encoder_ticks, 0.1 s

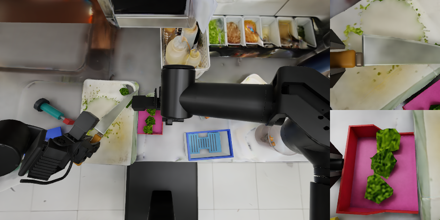R joints -86 -13 111 -92 -63 66 34, 347 -28 45, -26 1 -97, 96 -2 -26, 18. L joints -45 76 -66 -131 118 65 51, 255 257 91, 12 -6 -99, -57 -82 -2, 29. Camera 293 -6 707, 14 -1 -99, 0 -100 1
1073,1895,3316,1007,1326,2796,2431,18,1531,2918,1291,553,3385,2783,2628,29

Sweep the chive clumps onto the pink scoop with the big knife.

1073,1918,3328,1035,1335,2803,2447,0,1490,2912,1280,579,3353,2821,2571,19
